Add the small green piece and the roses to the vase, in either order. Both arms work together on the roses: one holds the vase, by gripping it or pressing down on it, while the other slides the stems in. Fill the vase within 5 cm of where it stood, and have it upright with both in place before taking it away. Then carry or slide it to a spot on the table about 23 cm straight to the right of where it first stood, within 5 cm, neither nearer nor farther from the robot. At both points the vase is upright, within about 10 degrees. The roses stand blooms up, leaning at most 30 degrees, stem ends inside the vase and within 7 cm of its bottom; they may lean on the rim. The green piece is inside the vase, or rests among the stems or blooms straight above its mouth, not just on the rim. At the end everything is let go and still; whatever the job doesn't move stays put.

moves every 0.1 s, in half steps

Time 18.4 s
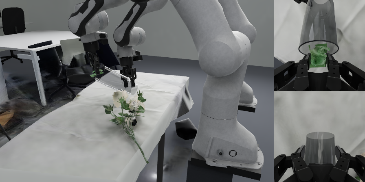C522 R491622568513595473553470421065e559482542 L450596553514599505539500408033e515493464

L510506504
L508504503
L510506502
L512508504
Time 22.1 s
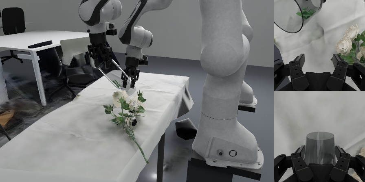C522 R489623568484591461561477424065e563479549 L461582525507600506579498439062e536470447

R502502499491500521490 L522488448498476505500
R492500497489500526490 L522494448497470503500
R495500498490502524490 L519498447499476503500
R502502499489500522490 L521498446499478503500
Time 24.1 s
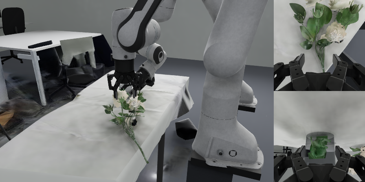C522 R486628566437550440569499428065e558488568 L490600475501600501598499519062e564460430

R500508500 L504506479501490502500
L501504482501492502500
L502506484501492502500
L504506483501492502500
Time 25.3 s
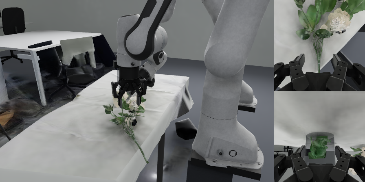C522 R485629566436549440568500427065e558489568 L494605467500600500595500531062e566460428

L494494500
L494494500
L496496500
hold
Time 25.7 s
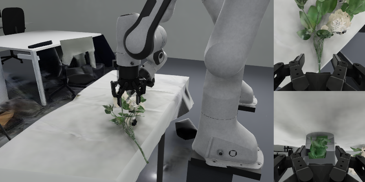C522 R485629566436549440568500427065e558489568 L494604468500600500595500531062e566460429

hold
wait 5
L498526501
L495552504
L496576506
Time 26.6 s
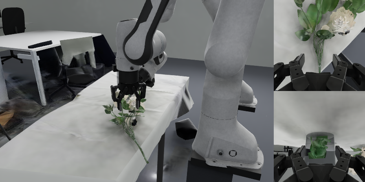C522 R485629566436549440568500427065e558489568 L494611468500600500595500531062e559461431

L494576507
L494558507
L495550504
L496544502
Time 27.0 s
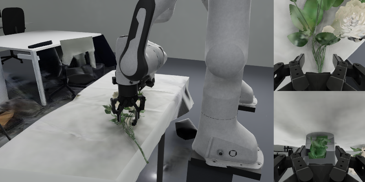C522 R485629566436549440568500427065e558489568 L493623469500600500595500531062e542465437

L498542501
L499532503
L499524503
L498518501
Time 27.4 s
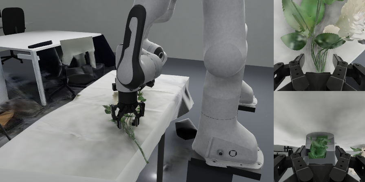C522 R485629566436549440568500427065e558489568 L493629468500600500595500531062e535469441

L500518500
L501516502
L499516503
L499516503
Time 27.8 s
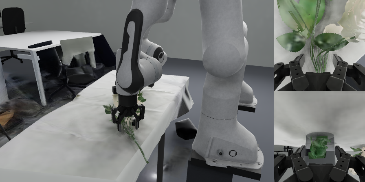C522 R485629566436549440568500427065e558489568 L493632468500600500595500531062e531471443

L499516503
L501508502
hold
L500500500500500500460
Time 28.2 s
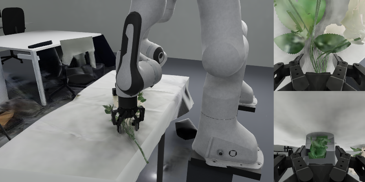C522 R485629566436549440568500427065e558489568 L493634469500600500595500531060e530472444

L501498502500500500460
L501500502500500500460
L500500500500500500460
L500500500500500500461
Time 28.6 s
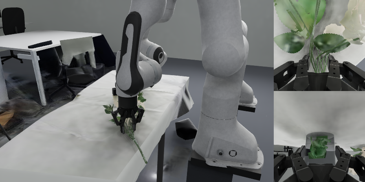C522 R485629566436549440568500427065e558489568 L493634469500600500595500531034e530472444

L502500499500500500466
L500500500500500500466
L500500500500500500466
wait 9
L492472506
L481444512
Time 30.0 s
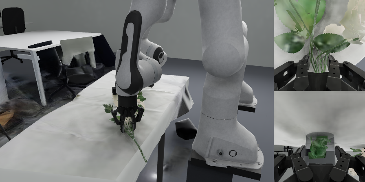C522 R485629566436549440568500427065e558489568 L492631469500600500595500531034e533470442

L469408519
L468394522
L476394536508502499490
L482396546515504500490
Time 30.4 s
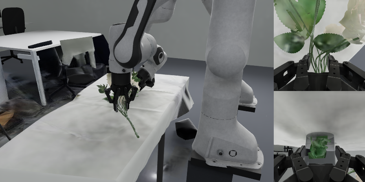C522 R485629566436549440568500427065e558489568 L485609476499600504595500530034e552462434

L493404557524508501490
L500406563529510503490
L506408571534510503490
L507410570534510503490
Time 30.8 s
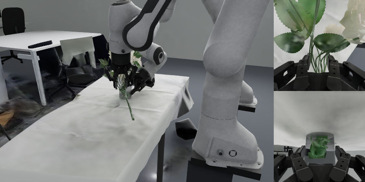C522 R485629566436549440568500427065e558489568 L485589489497597524597497523034e568460428

L506410573534510503490
L504410574534510503490
L504410572536510503490
L506410571536510503490
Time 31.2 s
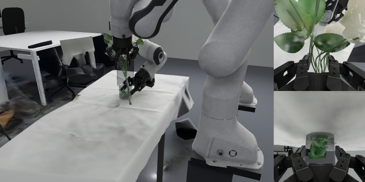C522 R485629566436549440568500427065e558489568 L486570504497588547599495515034e575461421

L504410572534510503490
L506410573534510503490
L504408574535510505490
L504408572535510505490
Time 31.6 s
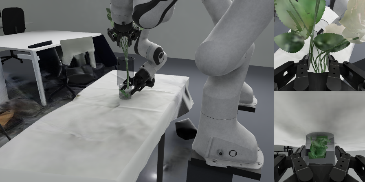C522 R485629566436549440568500427065e558489568 L487553518499576565600495508034e577461417

L504410572535510505490
L504410572536510504490
L501414575536510504490
L500418580536510504490
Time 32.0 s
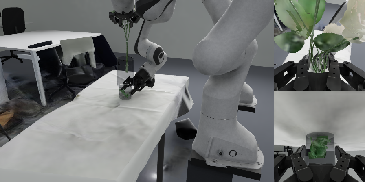C522 R485629566436549440568500427065e558489568 L489532535503554584600498498034e575461416

L498428585538508502490
L496438586539508501490
L496460580537506500490
L492472575534504499490
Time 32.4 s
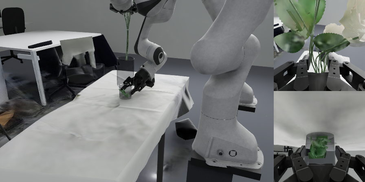C522 R485629566436549440568500427065e558489568 L489521552508530595600498492034e567460422

L495484556526504500490
L493486551524502501490
L492490544522502500490
L495494545519502499490
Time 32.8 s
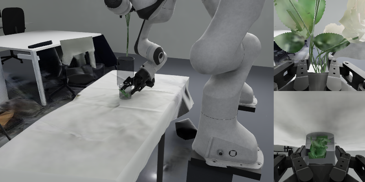C522 R485629566436549440568500427065e558489568 L489519562511515598599499489034e561460429

L494496537515502500490
L494492522511500500490
L496496517509500501490
L496496517509500501490
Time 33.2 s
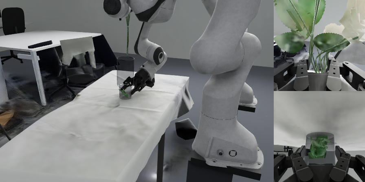C522 R485629566436549440568500427065e558489568 L488518567512507599599500488034e558461433

L495496519508500499490
L496498517506500500490
L496496517507500501490
L496496517509500501490
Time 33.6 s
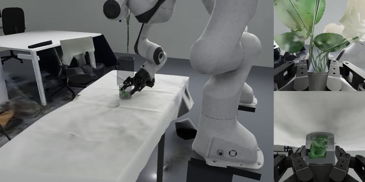C522 R485629566436549440568500427065e558489568 L488518570513502599599500487034e556462436

L495498515506500500490
L497498508
L499496503
hold
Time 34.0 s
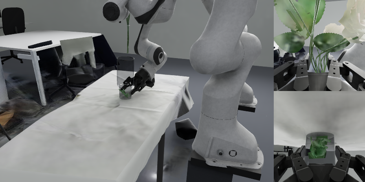C522 R485629566436549440568500427065e558489568 L488518572513501599599500487034e555462437

hold
hold
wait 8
L497530499
L497558499
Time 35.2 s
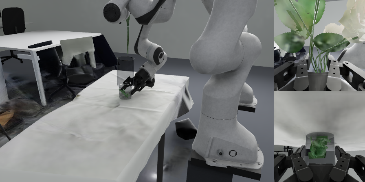C522 R485629566436549440568500427065e558489568 L488521571512501599599500488034e554462438

L496578500
L494572500
L494566500
L496538502
